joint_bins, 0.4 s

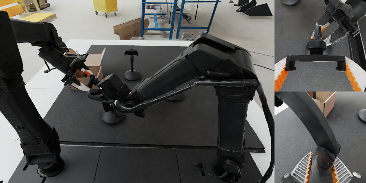R joints 71 108 59 11 30 20, 265 129 121, 73 43 -53, 52 -85 2, 29. L joints 9 93 73 -79 45 103, 268 199 201, -2 -71 -70, -100 4 0, 73. Camera -207 -4 561, 76 2 -65, 2 -100 0

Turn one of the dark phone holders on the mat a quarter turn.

128 128 128 129 127 128 52 129 126 126 129 131 128 163
